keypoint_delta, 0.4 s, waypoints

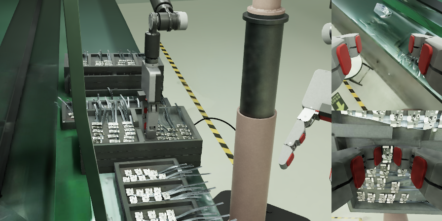R -62 794 1512, -5 100 -1, -20 0 98, 29. L 334 589 928, -44 66 -61, -82 -1 57, 106. Base. Camera 890, 0 42 91, 100 0 0

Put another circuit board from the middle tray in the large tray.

R501476497501501494499501503 L500500500504500497496500502 B500500500
